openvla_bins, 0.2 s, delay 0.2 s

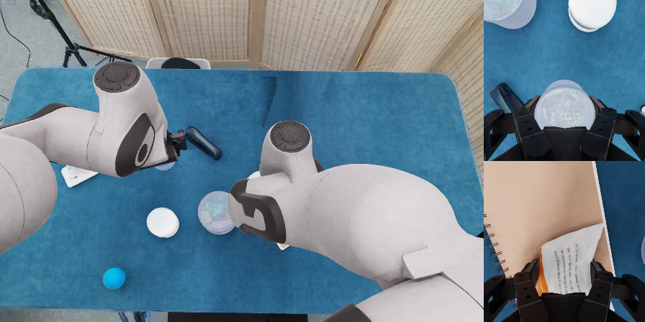R 81 75 889, 0 36 93, -96 27 -11, 58. L -194 -11 825, -1 37 93, -96 24 -10, 57. Camera 884, 1 -37 -93

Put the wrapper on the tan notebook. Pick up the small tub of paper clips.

128 127 126 126 128 127 254 134 128 128 128 129 130 51
